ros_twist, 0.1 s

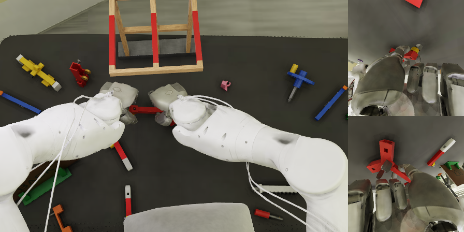R 515 95 39, 2 22 -97, -99 -12 -5, 11, tips -44 -82 193, -43 -99 194, -28 -73 100, -8 -77 94, 10 -85 84. L 503 163 71, -2 -5 -100, 99 14 -2, 31, tips -50 73 194, -48 112 193, -28 77 99, -7 79 94, 11 85 83. Camera 170 35 1015, 32 1 -95, 2 -100 0

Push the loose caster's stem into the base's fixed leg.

right_twist: {linear: {x: 0.000, y: 0.000, z: 0.000}, angular: {x: 0.00, y: 0.00, z: 0.00}}
right_gripper: {position: 0.000}
right_thumb: {thumb_x: 0.000, thumb_y: 0.000, thumb_z: 0.000}
right_index: {index_x: 0.000, index_y: 0.000, index_z: 0.000}
right_middle: {middle_x: 0.000, middle_y: 0.000, middle_z: 0.000}
right_ring: {ring_x: 0.000, ring_y: 0.000, ring_z: 0.000}
right_little: {little_x: 0.000, little_y: 0.000, little_z: 0.000}
left_twist: {linear: {x: -0.031, y: 0.048, z: 0.098}, angular: {x: -0.06, y: -0.12, z: -0.61}}
left_gripper: {position: 0.034}
left_thumb: {thumb_x: 0.000, thumb_y: 0.000, thumb_z: 0.000}
left_index: {index_x: 0.000, index_y: 0.000, index_z: 0.000}
left_middle: {middle_x: 0.000, middle_y: 0.000, middle_z: 0.000}
left_ring: {ring_x: 0.000, ring_y: 0.000, ring_z: 0.000}
left_little: {little_x: 0.000, little_y: 0.000, little_z: 0.000}
